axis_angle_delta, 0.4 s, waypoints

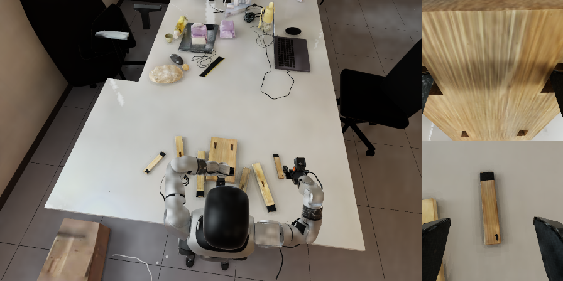R 309 -284 146, 75 7 -65, 9 -100 -1, 55. L 308 8 30, 36 0 -93, 1 100 1, 74. Camera -146 40 1057, 52 3 -86, 9 -100 3

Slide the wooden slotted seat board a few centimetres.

right position: 0.1 -0.1 0.0; rotation: -0.25 -0.80 -0.55 0.7; gripper: 5.4
left position: -2.0 0.0 0.0; rotation: 0.22 -0.10 -0.97 0.6; gripper: 6.4
